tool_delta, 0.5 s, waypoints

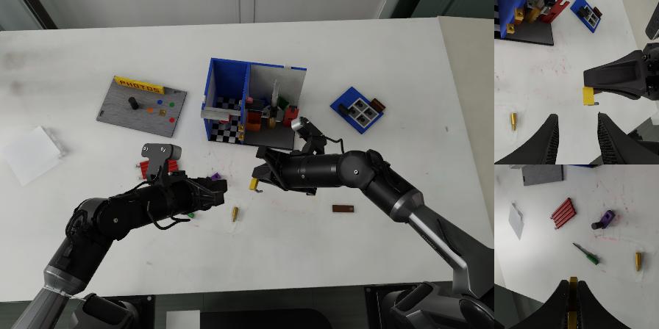R 33 749 258, -70 69 20, 65 73 -23, 6. L -56 694 216, 64 64 42, 76 -59 -26, 30. Camera 957, 1 94 35, 100 -1 0

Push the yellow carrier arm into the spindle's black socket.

R499490492504500500494 L491516516494488492501
